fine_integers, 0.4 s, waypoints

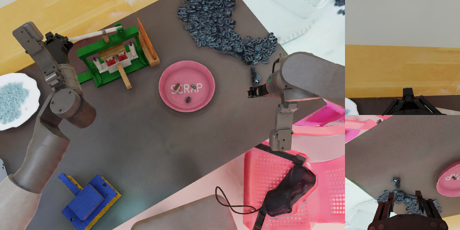R 389 -332 132, 27 -8 -96, 25 97 -1, 39. L 683 136 232, 97 12 -23, 15 -98 14, 0. Camera 168 -52 855, 32 -5 -95, -32 -95 -6
38861,-33187,13203,3563,28334,-694,3924,68315,13606,23174,24342,3223,19367,0

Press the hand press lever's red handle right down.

38855,-33195,13205,3558,28330,-684,3980,68070,14074,18498,24503,3199,19267,0
